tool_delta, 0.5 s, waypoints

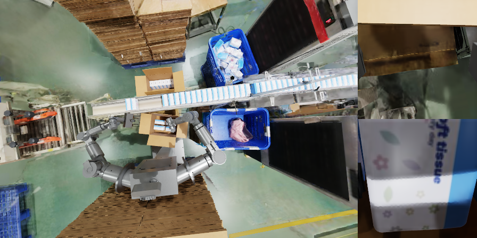R -67 1426 -9, 2 99 11, 10 -11 99, 64. L -514 1283 27, 51 86 -7, -8 -3 -100, 65. Camera 1592, 0 100 4, 100 0 0

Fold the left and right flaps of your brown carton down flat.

R501500469500500500499 L500500500500500500499
